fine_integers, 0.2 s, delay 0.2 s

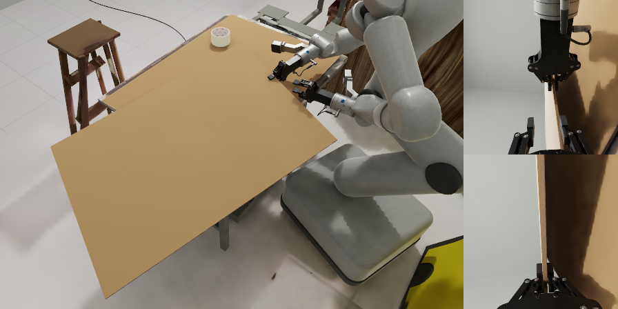R 279 302 82, -6 98 -17, 6 -16 -98, 5. L 172 268 101, 91 41 -1, 6 -17 -98, 35. Camera -532 996 913, 54 -34 -77, -54 -84 0
27926,30179,8231,-17356,-916,89,511,17157,26847,10080,-14911,7835,-10253,3505

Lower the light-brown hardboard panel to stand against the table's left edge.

27931,30180,8247,-17345,-907,91,51,17170,26890,9289,-14952,7863,-10229,3628
